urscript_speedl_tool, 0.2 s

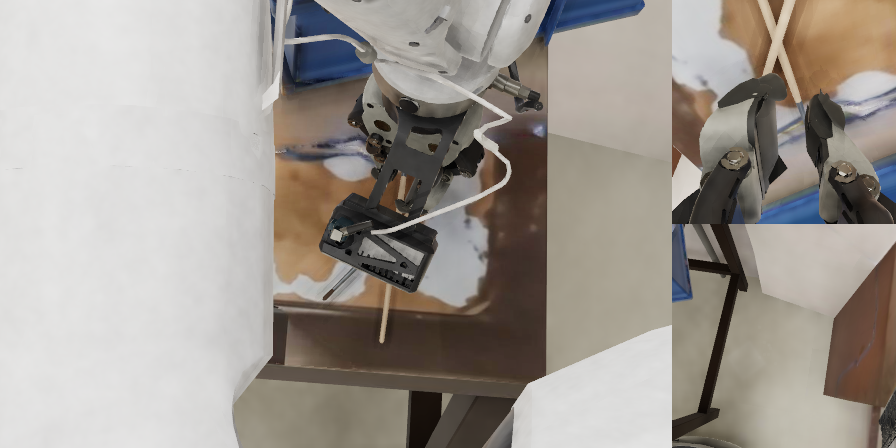R 466 547 442, -8 57 82, 99 -1 10, 120. L 97 812 393, 0 100 -2, -91 1 41, 11. Camera 845, 5 92 40, 100 -6 0

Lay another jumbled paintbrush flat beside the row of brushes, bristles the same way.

speedl(in_tool([0.000, 0.000, 0.000, 0.00, 0.00, 0.00]), a=5) # right
rq_move(0) # right
speedl(in_tool([-0.003, -0.030, 0.002, 0.01, 0.05, 0.29]), a=5) # left
rq_move(232) # left
